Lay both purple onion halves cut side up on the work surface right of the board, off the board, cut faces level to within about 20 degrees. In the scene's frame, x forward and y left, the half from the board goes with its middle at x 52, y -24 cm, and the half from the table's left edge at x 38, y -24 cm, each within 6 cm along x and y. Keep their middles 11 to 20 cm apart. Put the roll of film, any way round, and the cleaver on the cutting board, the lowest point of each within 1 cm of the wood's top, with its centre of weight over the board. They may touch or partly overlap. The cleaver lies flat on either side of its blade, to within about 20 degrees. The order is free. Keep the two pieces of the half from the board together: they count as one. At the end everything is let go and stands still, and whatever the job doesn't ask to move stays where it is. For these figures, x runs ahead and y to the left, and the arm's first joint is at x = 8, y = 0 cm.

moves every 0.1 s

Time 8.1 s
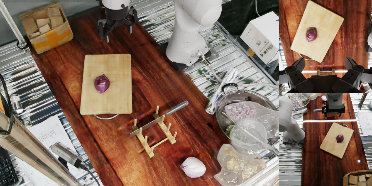C561 R486666402500600500587500550085e589582461

R506505491500497500500
R512510482500495500500
R518514474500494500500
R518515474500494500500
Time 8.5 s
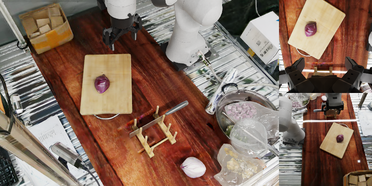C561 R491670395500600500583500556085e589582461

R517514474500493500500
R517515474500493500500
R517515474499493500500
R517515474499494500500
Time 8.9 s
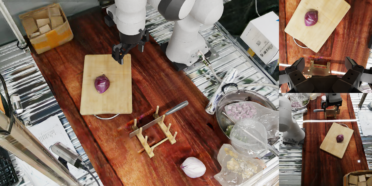C561 R498676385500600500576500565085e586581461

R518515474500493500500
R518515473500493500500
R518514473500494500500
R517514474500494500500
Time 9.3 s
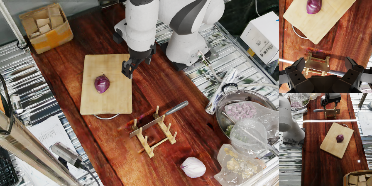C561 R506682374499600500569500572085e581579459

R518514474500493500500
R518514473499493499500
R517514473500493499500
R517514473500493500500
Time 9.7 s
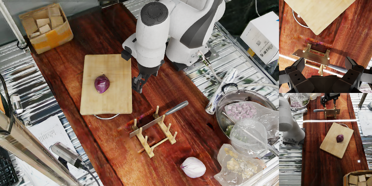C561 R513688364500600500561500579085e576577454

R517515472500493500500
R518515474500494500500
R518514474500494500500
R518513473499493500500
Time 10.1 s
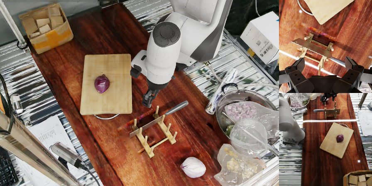C561 R521694353500600500553500585085e570575446

R518514473500493500500
R517515474500493500500
R516515473500493500500
R517514473500494500500
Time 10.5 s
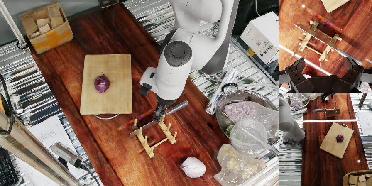C561 R528700342500600500543500590085e564575437

R517514474500494500500
R517514473500493500500
R517514474500493500500
R517514474501493500500
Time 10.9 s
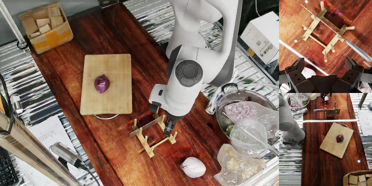C561 R536705332500600500534500594085e557576427

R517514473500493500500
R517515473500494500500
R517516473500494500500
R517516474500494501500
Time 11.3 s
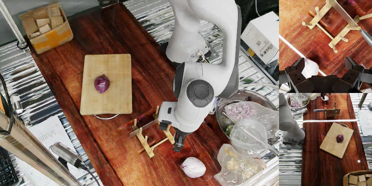C561 R543711321501600500524500597085e550579416

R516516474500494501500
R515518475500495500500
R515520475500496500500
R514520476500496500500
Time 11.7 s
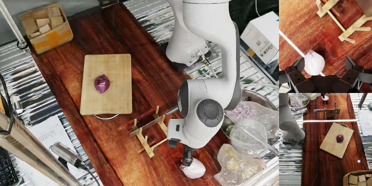C561 R549718313501600500518500598085e546584407

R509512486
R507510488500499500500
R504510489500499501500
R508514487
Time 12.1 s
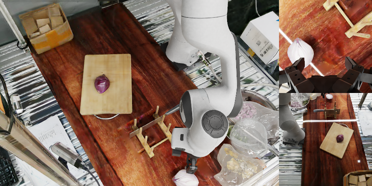C561 R553724307500600500514500599085e544589400

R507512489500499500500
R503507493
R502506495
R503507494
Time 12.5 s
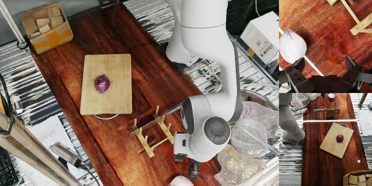C561 R555727304501600500514500599085e543592396

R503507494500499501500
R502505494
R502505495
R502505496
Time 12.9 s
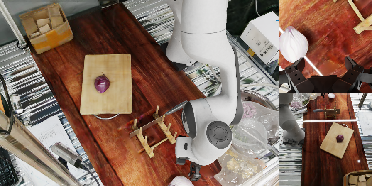C561 R556729302500600500513500599085e543593394

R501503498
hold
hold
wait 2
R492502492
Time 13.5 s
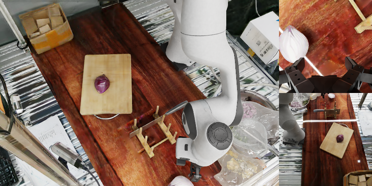C561 R556729302500600500513500599085e542595392

R485504484
R478507476500501499500
R478509475
R479507476500501500500
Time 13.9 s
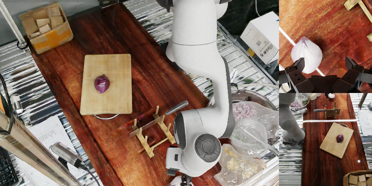C561 R547732293500600499514501599085e539600388

R480506476
R481508477501501500500
R481512478
R488519486
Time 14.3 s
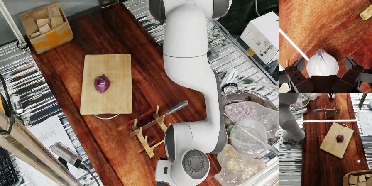C561 R539736284500600500516500599085e536607383

R496523493
R505522498
R508517496
R511509496
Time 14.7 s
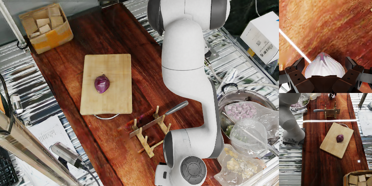C561 R541744283500600500516499599085e536612379

R514503497
R515501497
R514501497
R507502498500501500460
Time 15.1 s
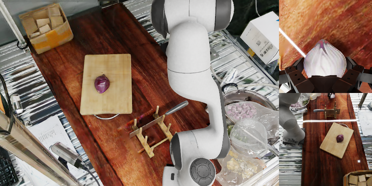C561 R547744282500600500516500599084e538613378

R501502499500501500460
R498501500500500500460
R499502500500500500460
R498493502500500500460
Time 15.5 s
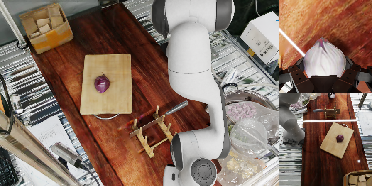C561 R547744282500600500516500599078e539612378

R497484503500500500460
R497467506
R499457509
R499455510
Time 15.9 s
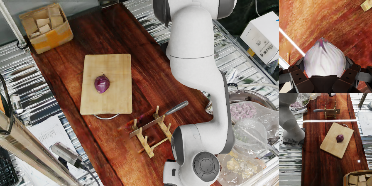C561 R545731284499600500516500599078e539605383

R498459510
R499470507
R501477506
R502490504
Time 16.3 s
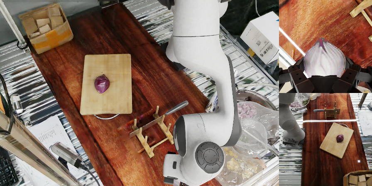C561 R544720286499600500516500599078e540598389

R502496502
hold
R502499500
R502499500
R502499500
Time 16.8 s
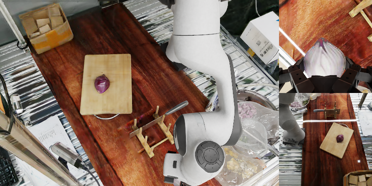C561 R545720286500600500516500599078e540598390

hold
hold
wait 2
R495493509500502500490
R490487518500504500490
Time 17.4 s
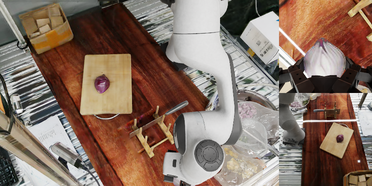C561 R544718288500600500518500598078e540596391

R485483527500505500490
R486485529499506500490
R487491529499506500490
R485493530499507500490
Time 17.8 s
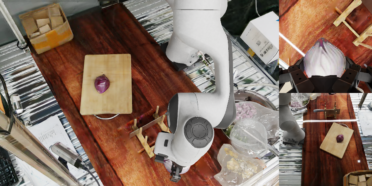C561 R537712300500600500527500596078e542588401

R485495530500507500490
R485496530500507500490
R485499530500507500490
R484500531499507500490
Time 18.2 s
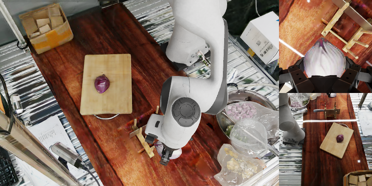C561 R531711312500600500537500593078e544583410

R483500531499507500490
R484500531500507500490
R485500530500507500490
R484500529500507500490
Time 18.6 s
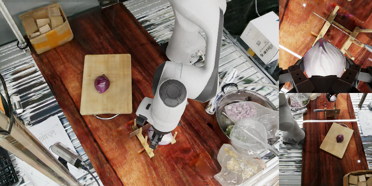C561 R524711325500600500547500588078e547579417

R484500530499507500490
R484500531500507500490
R484500530499507501490
R484500530500506501490
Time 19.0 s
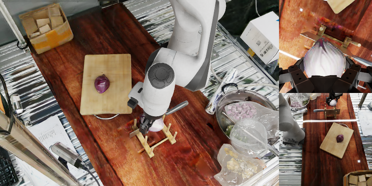C561 R517711338500600500556500583078e551577424

R484499530499506500490
R484499530500507500490
R484499529500507500490
R485501530500507500490
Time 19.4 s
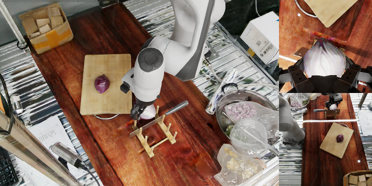C561 R510711350500600501564500577078e554575431

R485501530499507500490
R484501531499507501490
R485501530500507501490
R485501530500507500490
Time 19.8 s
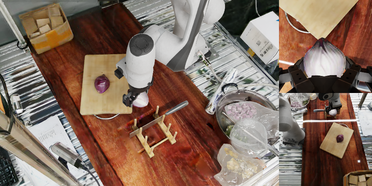C561 R504712363499600500572500569078e557575436

R484502530500507500490
R485502531500507500490
R486503530500507500490
R486503530499507501490
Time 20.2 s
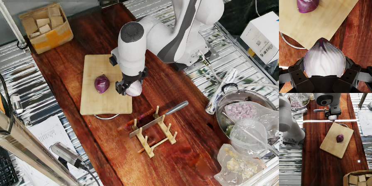C561 R498713376500600501579500561078e559574440

R485504531499506501490
R486504532500506501490
R486504531501507500490
R485504531500507500490
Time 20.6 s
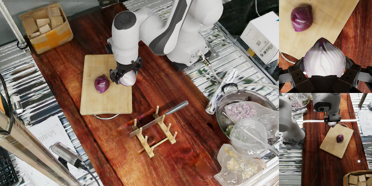C561 R492715389500600500585500552078e560574442

R486506531500507500490
R487506532500507501490
R487506531500506501490
R487506531500506501490
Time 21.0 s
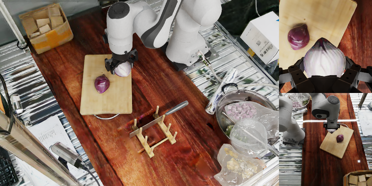C561 R487717402499600500590501543078e559574443

R487507532500507501490
R487508531501507500490
R488509531500507500490
R487508531500506500490
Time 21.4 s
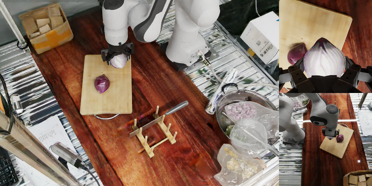C561 R482720415500600500594500533078e556574444

R487508532500506501490
R488509532501507501490
R487509531501507500490
R487509531500506500490
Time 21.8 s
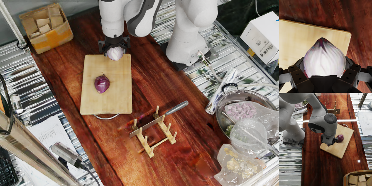C561 R477724428499600501597501523078e551574444

R486508531500506500490
R487508532500507501490
R488509531500507500490
R487509531500506500490
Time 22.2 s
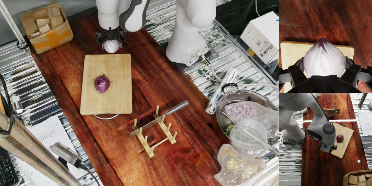C561 R472727441499600500599501513078e544575445

R487510530500506500490
R487510529501506500490
R489512526501505500490
R490514524500505500490
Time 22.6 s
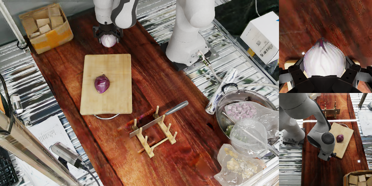C561 R468731453499600501600501504078e535578445

R491517520500504501490
R493517516
R495511508500501500490
R496510504
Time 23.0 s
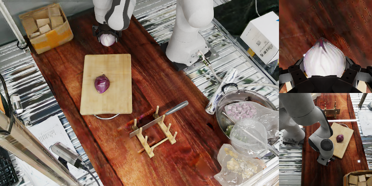C561 R466737459499600501600501501078e526581445

R496509504
R497512505
R497509505
R497506502
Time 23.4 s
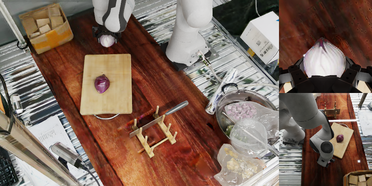C561 R465741460499600501600501501078e522583445

R498506501
R498508502
R498508502
R497506502
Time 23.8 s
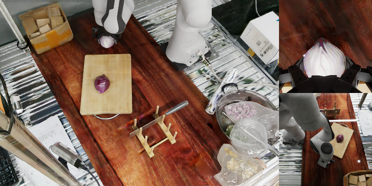C561 R465743461499600501600501501078e519584446

R498503501500501500514
R499502500500501500507
R499501500500500500507
hold
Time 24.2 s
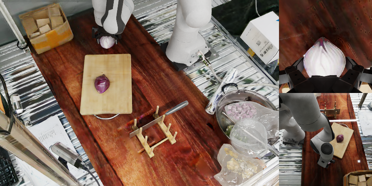C561 R465744461499600501600501500085e518585446

hold
hold
hold
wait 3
R500486500
